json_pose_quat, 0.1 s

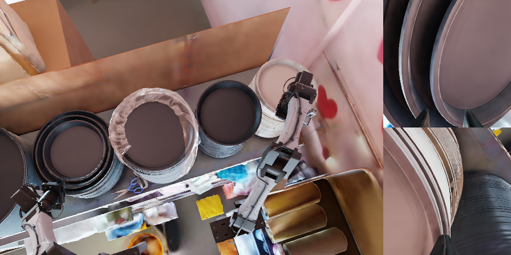R 365 -550 355, 7 0 -100, -74 68 -5, 0. L 345 364 319, 53 -19 -83, 77 -30 56, 27. Camera 95 -90 1545, 26 -8 -96, -29 -96 0
{"right": {"position": [0.365, -0.550, 0.355], "rotation": [0.033, -0.402, 0.915, -0.014], "gripper": 0.000}, "left": {"position": [0.345, 0.364, 0.319], "rotation": [0.241, 0.789, 0.538, 0.172], "gripper": 0.027}}

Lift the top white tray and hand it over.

{"right": {"position": [0.366, -0.551, 0.353]}}
